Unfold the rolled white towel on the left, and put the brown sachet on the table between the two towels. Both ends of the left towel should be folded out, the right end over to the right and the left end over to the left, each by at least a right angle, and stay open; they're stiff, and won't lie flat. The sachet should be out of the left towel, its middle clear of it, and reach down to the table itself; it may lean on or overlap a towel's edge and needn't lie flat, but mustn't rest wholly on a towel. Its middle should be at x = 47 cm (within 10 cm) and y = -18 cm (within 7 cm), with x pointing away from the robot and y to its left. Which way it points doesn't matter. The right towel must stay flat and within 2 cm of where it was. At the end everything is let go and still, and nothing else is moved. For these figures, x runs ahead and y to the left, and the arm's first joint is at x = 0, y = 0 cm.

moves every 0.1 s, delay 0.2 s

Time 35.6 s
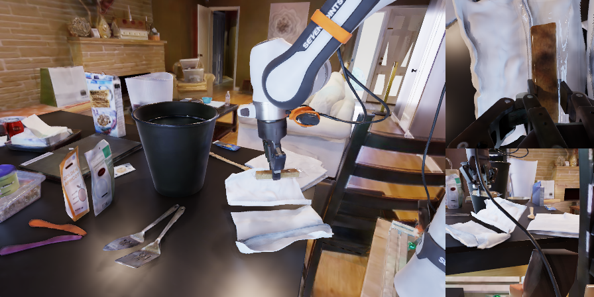C525 R540585398518598501511499401029e595444336

R501491497
R500491497
R501491497
R501491497
R501491497
R500491497
R500491497
R501491497
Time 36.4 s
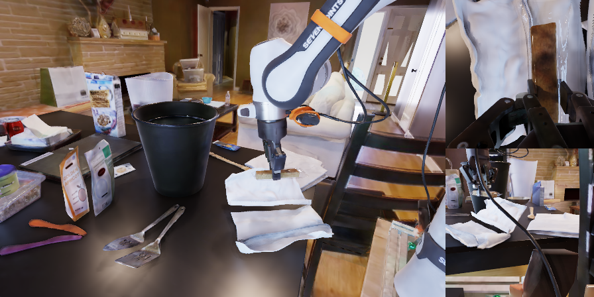C525 R540585398518598501511499401029e595444336

R501492498
R501492498
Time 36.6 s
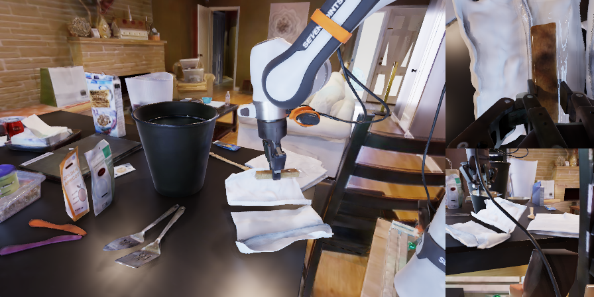C525 R540585398518598501511498401029e595444336

R501492498
R501492497
R501492497
R500493498
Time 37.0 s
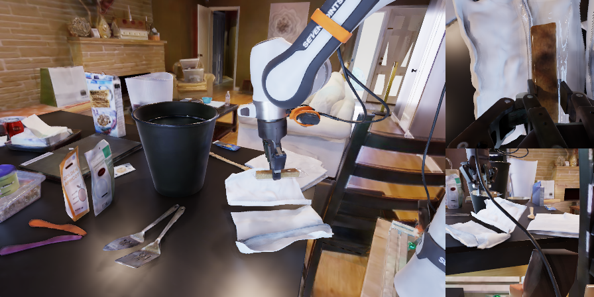C525 R540584398518598500512498401029e595444336

R500494498
R500495498
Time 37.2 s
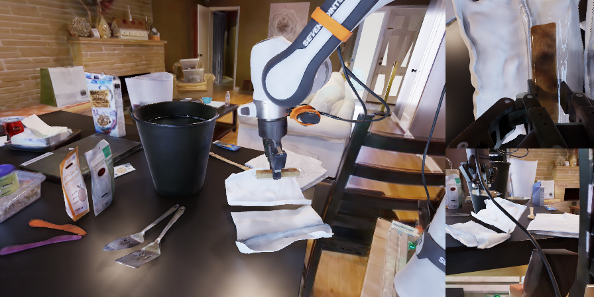C525 R540584398518598500512498401029e595443335

R500495498
R500495498
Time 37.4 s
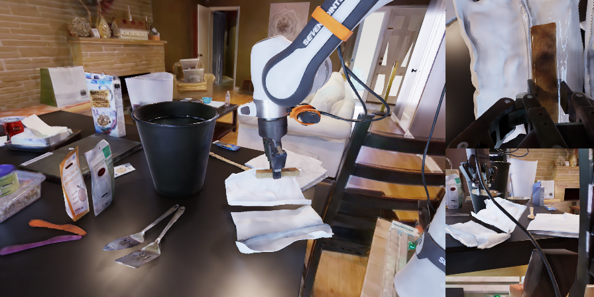C525 R540584398518598500512498401029e595443335

R499495505498502500490
R498495513497504500490
R496496528495508501490
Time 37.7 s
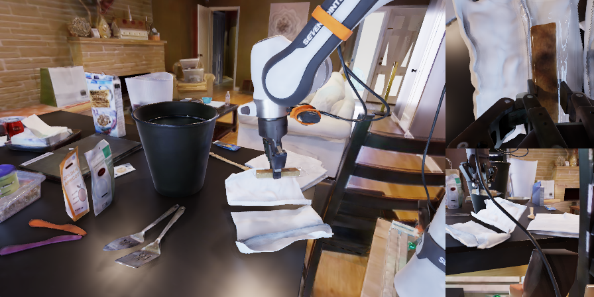C525 R540583398518598499511497401029e595443335

R494499540494511501490
R493503543493511501490
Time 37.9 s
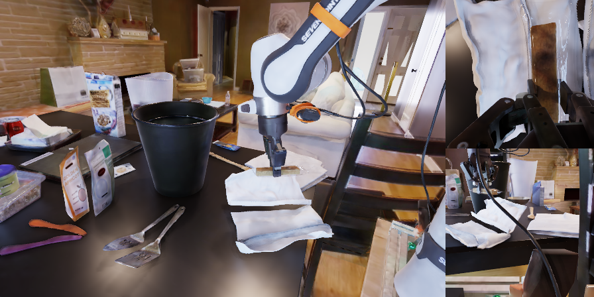C525 R540581400517598498508496400029e595444336

R491508546492512500490
R489510547491513500490
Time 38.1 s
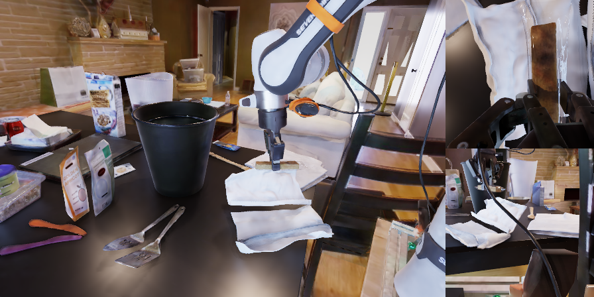C525 R540580406516599495502494400029e594444339

R487511550491513500490
R488511538493509500490
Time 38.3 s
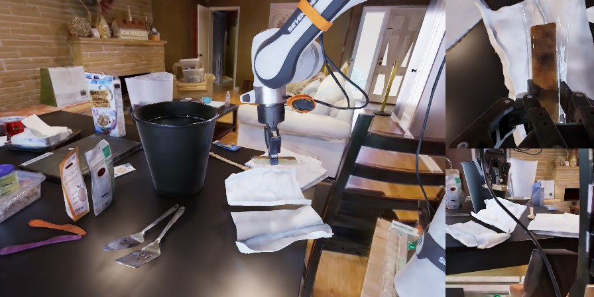C525 R540579412515598490496491401029e592445344

R488511539493510500490
R488510540492511499490
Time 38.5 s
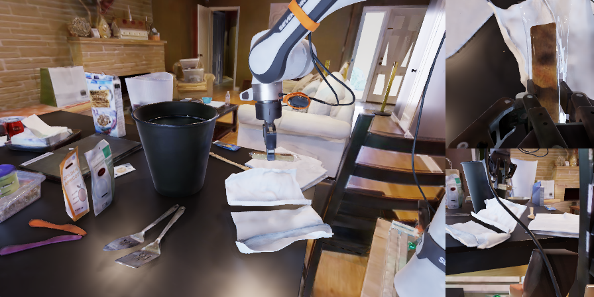C525 R539579419514598486490488401029e590447349

R488508546492513500490
R490509537494510499490
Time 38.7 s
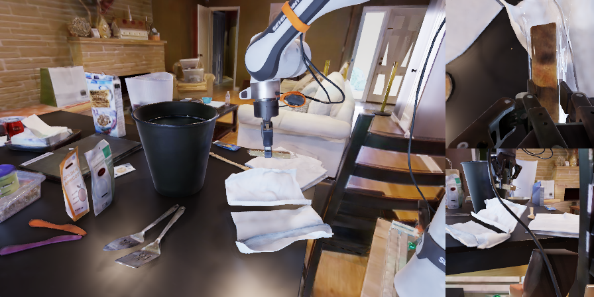C525 R538580423513598483485484402029e588449354

R490514539494511499490
R489519540493512499490
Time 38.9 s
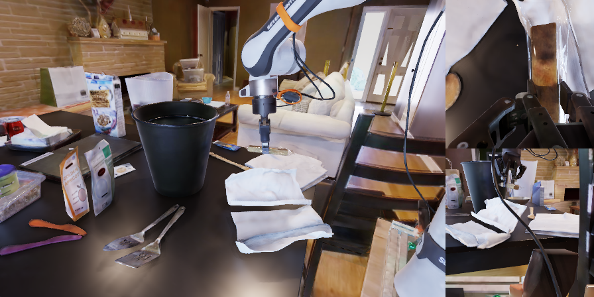C525 R537579430511597479480482404029e587452359

R489519537494512499490
R489531535494511499490
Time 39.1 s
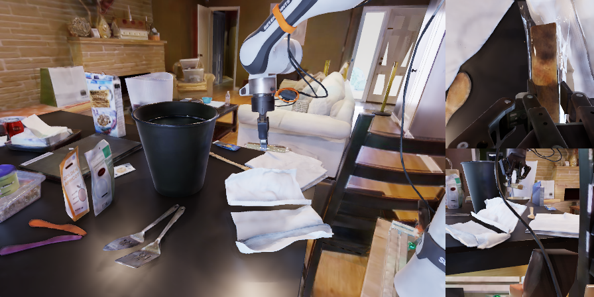C525 R536580436509596475475478406029e585455364

R490541531495510498490
R490552519496508498490
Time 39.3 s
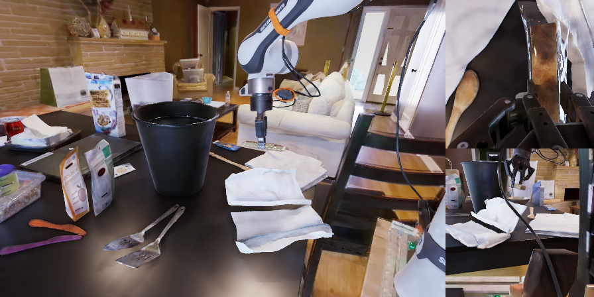C525 R536582441508596473471476407029e584458369

R490559509497506498490
R490550504498505498490
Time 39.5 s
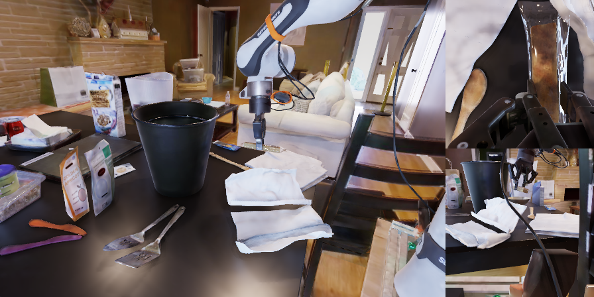C525 R535586443507595471469475408029e582461373

R489550500500504499490
R488550498501503499490
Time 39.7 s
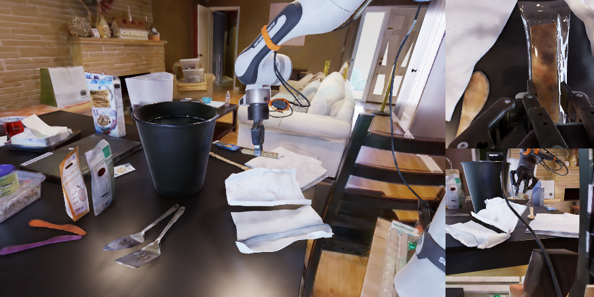C525 R535593442508595468468472410029e581465376

R488543497502503499490
R489544496502503499490
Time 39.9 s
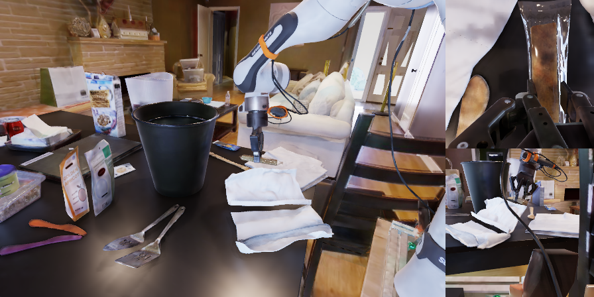C525 R534598442508594468467472410029e579467378

R490544495502503499490
R492540495502503499490
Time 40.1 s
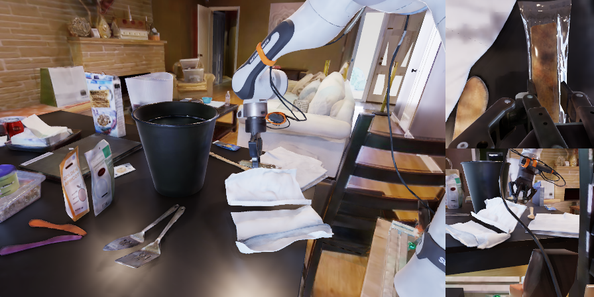C525 R533604441508594468467472410029e578470380

R493536495502503499490
R494529496502503500490
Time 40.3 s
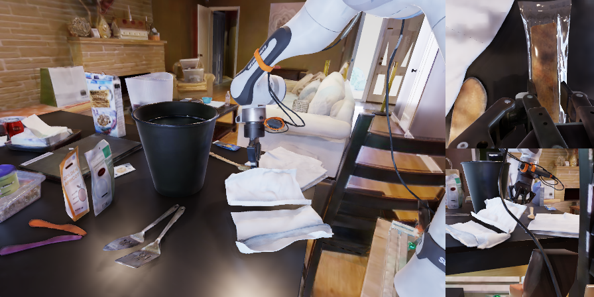C525 R533608440508594468467472410029e577471381

R494523497502503500490
R495517498502503500490
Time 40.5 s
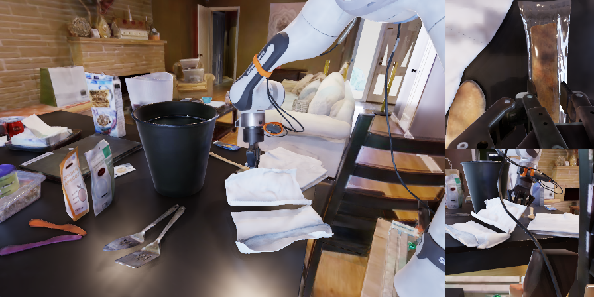C525 R532611440508594467467472410029e576473382

R495514498502503500490
R495513498502502500520
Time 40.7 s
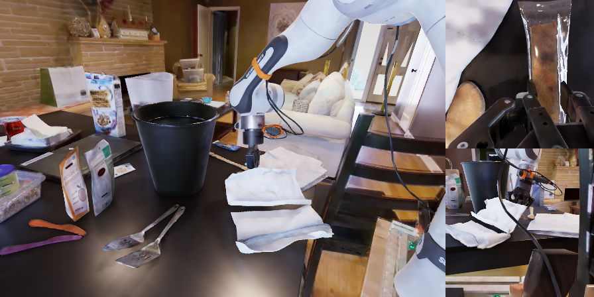C525 R532612440508594467467472410029e576473382

R495513498502502499520
R495513498502502499520
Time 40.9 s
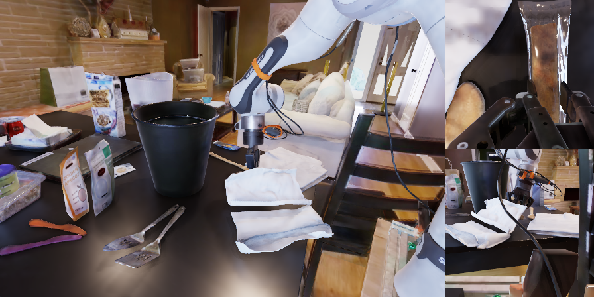C525 R532612440508594467467472410033e576474383

R496513498502502499512
R496513499502502499500
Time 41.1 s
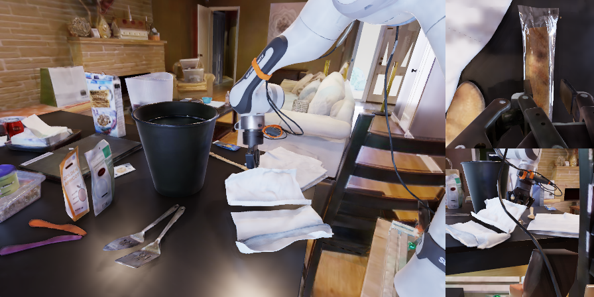C525 R532612439508594467467472410048e576474382

R496513499502503499500
R497513499502503499500
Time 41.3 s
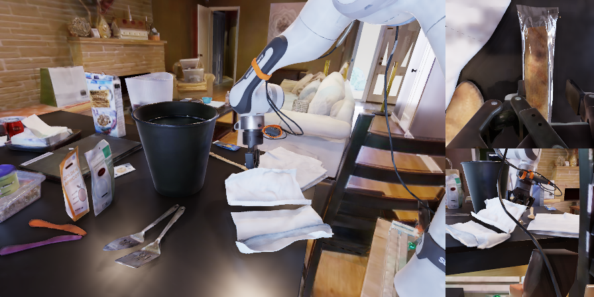C525 R532612439508594467467472410049e576474382

R497513499502503499500
R497513499502502499500
R496513499502502499500
R497513499502502499500
R497513499502502499500
R497509500502502499500
R497506501502502499500
R499493504502502499500
R500480508502502499500
R503461511502502499500
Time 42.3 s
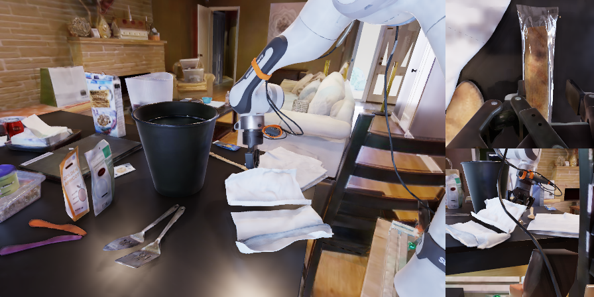C525 R531611440507594468467472410049e576473382

R507446513
R510439514
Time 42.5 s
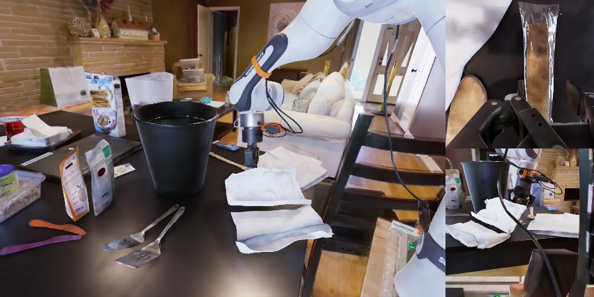C525 R531607442507595469467473410049e576472381

R511438514
R510452510
